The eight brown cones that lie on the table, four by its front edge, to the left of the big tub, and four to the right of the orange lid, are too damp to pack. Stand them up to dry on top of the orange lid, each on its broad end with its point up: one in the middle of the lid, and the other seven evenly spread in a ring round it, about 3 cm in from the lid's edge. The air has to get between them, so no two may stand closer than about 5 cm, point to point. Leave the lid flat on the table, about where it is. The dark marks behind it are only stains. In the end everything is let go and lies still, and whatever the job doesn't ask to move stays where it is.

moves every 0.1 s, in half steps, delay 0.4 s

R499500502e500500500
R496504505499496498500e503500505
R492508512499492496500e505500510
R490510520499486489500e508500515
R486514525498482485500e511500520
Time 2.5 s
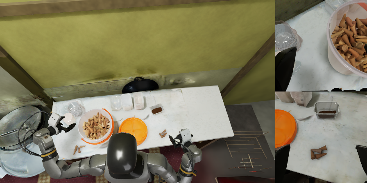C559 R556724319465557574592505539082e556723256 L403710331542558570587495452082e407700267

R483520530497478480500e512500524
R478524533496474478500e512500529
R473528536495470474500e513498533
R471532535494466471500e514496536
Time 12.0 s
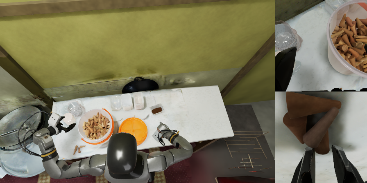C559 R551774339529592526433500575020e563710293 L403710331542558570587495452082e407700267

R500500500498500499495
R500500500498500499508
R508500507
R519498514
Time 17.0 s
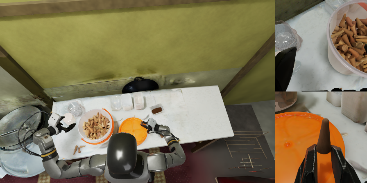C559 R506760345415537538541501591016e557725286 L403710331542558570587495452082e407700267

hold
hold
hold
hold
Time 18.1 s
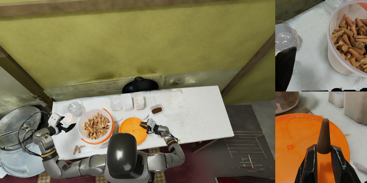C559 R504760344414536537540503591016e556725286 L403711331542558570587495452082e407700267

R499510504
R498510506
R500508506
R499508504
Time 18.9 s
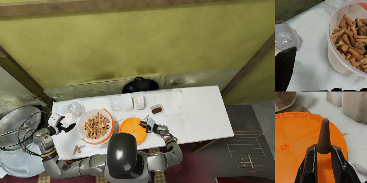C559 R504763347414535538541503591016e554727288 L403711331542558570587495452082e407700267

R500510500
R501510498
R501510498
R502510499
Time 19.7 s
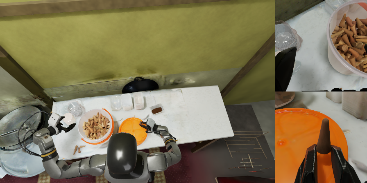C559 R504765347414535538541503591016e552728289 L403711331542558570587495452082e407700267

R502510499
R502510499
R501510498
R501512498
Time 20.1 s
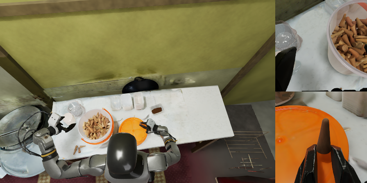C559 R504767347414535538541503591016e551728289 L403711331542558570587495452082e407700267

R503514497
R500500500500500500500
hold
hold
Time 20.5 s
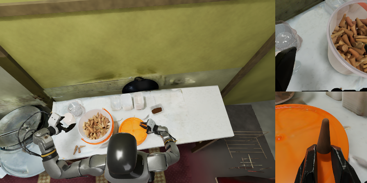C559 R504767347414534538541502591016e550729290 L403711331542558570587495452082e407700267

hold
hold
hold
hold
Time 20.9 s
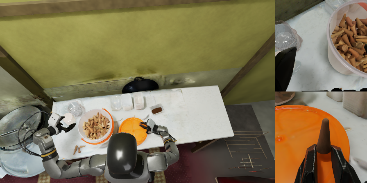C559 R504767347414534537540502591016e550729290 L403711331542558570587495452082e407700267

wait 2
R500502500502500501516
R500502500500500500516
R500502500500500500509
hold
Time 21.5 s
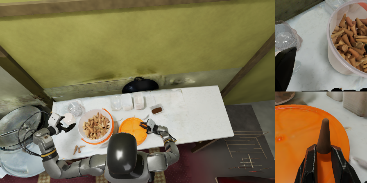C559 R504767347414534537540502591016e550729290 L403711331542558570587495452082e407700267

hold
hold
R500480500
R500460500
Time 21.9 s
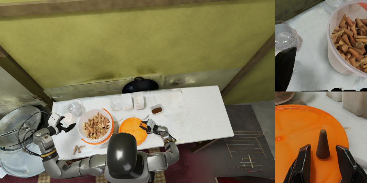C559 R504767347414534538540501591031e551729290 L403711331542558570587495452082e407700267

R511432493
R522414490
R531406486
R529402486502500507500
R516432494504500507500
R502462501504500507500
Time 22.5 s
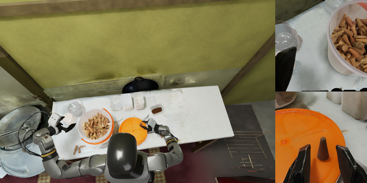C559 R507761346415537537540502592031e555725287 L403711331542558570587495452082e407700267

R498482506
R499488504
R499490502
R501490502
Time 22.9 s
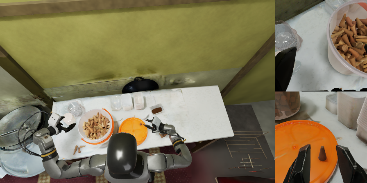C559 R512749343414536537540502591031e563718283 L403711331542558570587495452082e407700267

R501492502
R499494502
hold
hold
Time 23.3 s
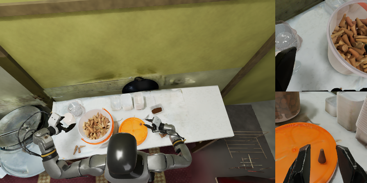C559 R511748344414534537541502591031e563718283 L403711331542558570587495452082e407700267

hold
hold
R502502499499498496500e503494505
R507506498496488484500e506484514
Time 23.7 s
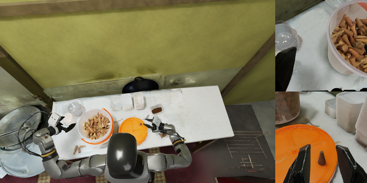C559 R511748344414533538541502591031e563718283 L403711331542558570587495452082e407700267

R514512494492478471500e510468530
R531516493486470454500e513450539
R559520492482472442500e515434542
R587510495478478435500e512422537
R614496496474488432500e510414528
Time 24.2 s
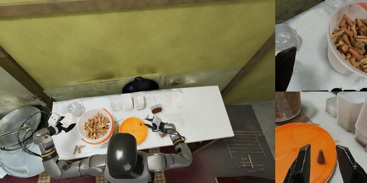C559 R512747344414537534537500593031e564715285 L403711331542558570587495452082e407700267

R633474496474502432500e506414514
R638458491474514438500e504418499
R631446487476524447500e501428490
R615444484480530461500e500440485
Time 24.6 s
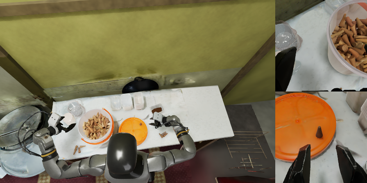C559 R522746344427567516519498598031e566703292 L403711331542558570587495452082e407700267

R593454482485528473500e499456481
R563472485491522483500e500474485
R534490491495512490500e500490494
R520498497497508495500
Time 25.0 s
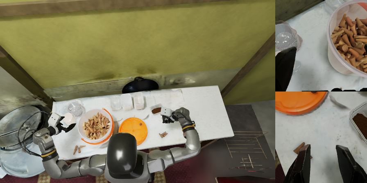C559 R544737343456589509525502597031e567689292 L403711331542558570587495452082e407700267

R512498501
R512498503
R512498503
R512496503
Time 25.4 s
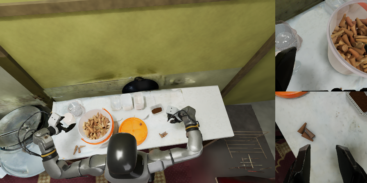C559 R553732340465593508534505594031e567684290 L403711331542558570587495452082e407700267

R510496503
R505496504
R503498503
hold
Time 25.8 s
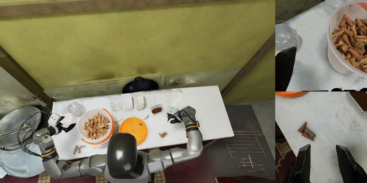C559 R553732340465593508535505593031e567684290 L403711331542558570587495452082e407700267

hold
hold
hold
R494504505501502502500e499502504
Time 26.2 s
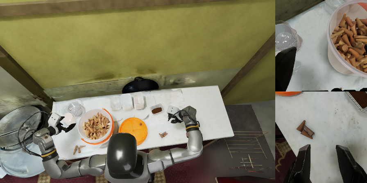C559 R554732341466594508537505593031e567684291 L403711331542558570587495452082e407700267

R481516515500508506500e499508512
R463534527496516513500e495516525
R443554531490524518500e488524540
R437570531485532514500e483526549
R431586523477536508500e475528557
R431596507468536497500e465528563
R439604486461534482500e455526566
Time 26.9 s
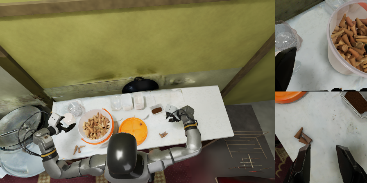C559 R551734343464593510539505592031e566685292 L403711331542558570587495452082e407700267

R456602464460528467500e450520564
R477592445460520453500e443514560
R497576432461510442500e438510555
R517554428465500435500e438508546
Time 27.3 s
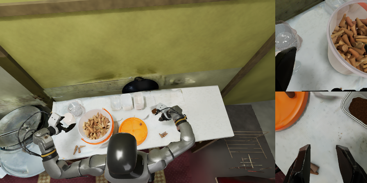C559 R537749349462592507557517580031e561690304 L403711331542558570587495452082e407700267

R534532433469494435500e441504537
R542512444476490441500e450500529
R539500459483490451500e458498521
R531496474489494466500e474498511
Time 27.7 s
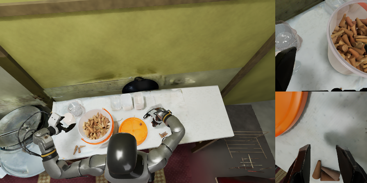C559 R530763343484598492568517572031e552693314 L403711331542558570587495452082e407700267

R519498485495496482500e488498507
R512498493497498491500
R506498495
R505498497
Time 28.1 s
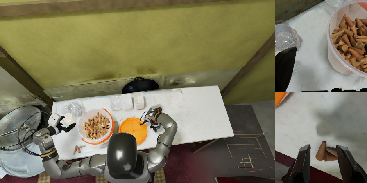C559 R535766334520595478567503575031e542694320 L403711331542558570587495452082e407700267

R503500497
R503500497
hold
hold
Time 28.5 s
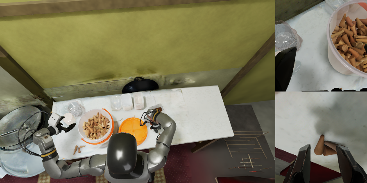C559 R537766333525594477566501575031e541694320 L403711331542558570587495452082e407700267

hold
hold
hold
R501502498
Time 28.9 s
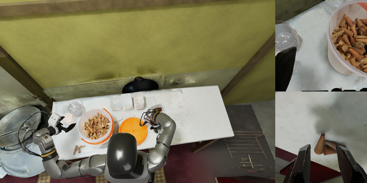C559 R537766332526594476566501575031e541694320 L403711331542558570587495452082e407700267

R503504497
R504506495
R504508493
R504508493
R504508493
R504508493
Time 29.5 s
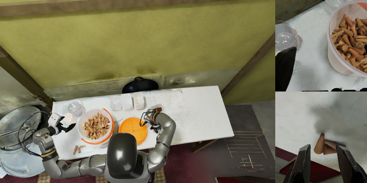C559 R537766332527593477566500575031e541694320 L403711331542558570587495452082e407700267

R504510493
R502508494
R502510494e500494500
R502510494e500494500
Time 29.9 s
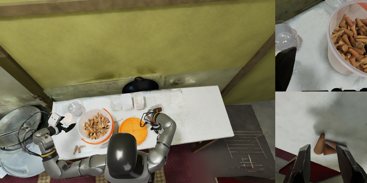C559 R538767332527593477565500576031e541694320 L403711331542558570587495452082e407700267

R506512495
R503512497
R503510497
R506512495
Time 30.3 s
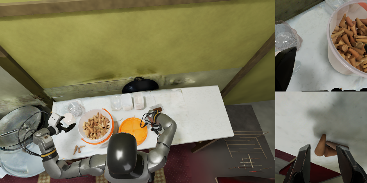C559 R538768331527593477566500575031e541694320 L403711331542558570587495452082e407700267

R506512495
R505512497
R505512497
R507512498
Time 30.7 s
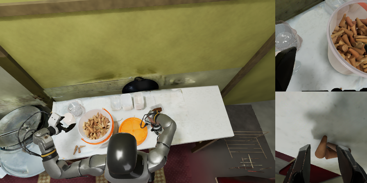C559 R538770330526594476566501576031e541694320 L403711331542558570587495452082e407700267

R507512498
R506510500
R506510500
R507510498
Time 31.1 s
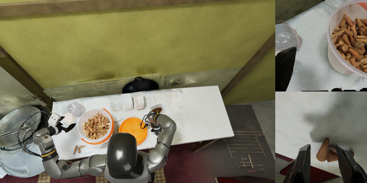C559 R538771330526594476566501575031e541695320 L403711331542558570587495452082e407700267

R507512498
R507512498
R507512498
R507512498
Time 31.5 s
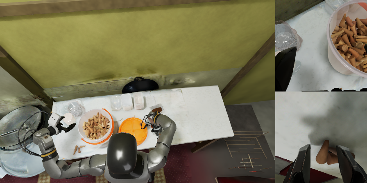C559 R539773329526594476566501575031e541696320 L403711331542558570587495452082e407700267

R506512500
R506512500
R500500500
hold
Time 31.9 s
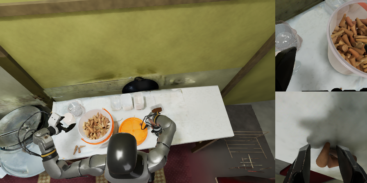C559 R539774329526594476566501575031e541697320 L403711331542558570587495452082e407700267

hold
R497502497
hold
hold
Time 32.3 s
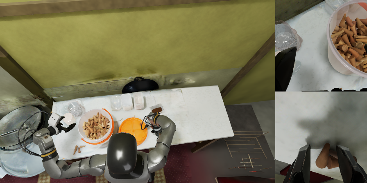C559 R539774329527593476566500575031e541697320 L403711331542558570587495452082e407700267

hold
hold
R501502498498502501495
R501502496498500501495
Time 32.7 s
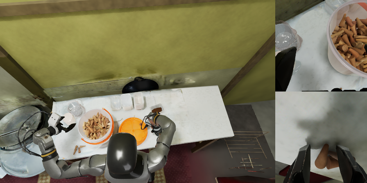C559 R539774330527593477566500575031e541697320 L403711331542558570587495452082e407700267

R502500499499500502495
R502502499500500500495
R502502499500500500495
R502500499500500500495
R501500498500500500495
R501500498500500500495
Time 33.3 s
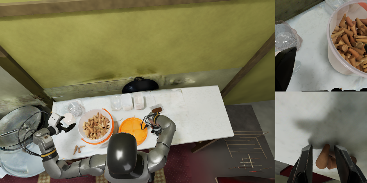C559 R539774329526594476566501575025e541697320 L403711331542558570587495452082e407700267

R501500498500500500495
R501500498500500500495
R500500500500500500495
R500500500500500500495
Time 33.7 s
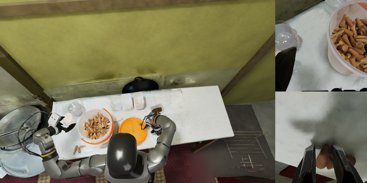C559 R539774329526594476566501575019e541697320 L403711331542558570587495452082e407700267

R500500500500500500495
R500500500500500500495
R498500499500500500495
R500500500500500500495
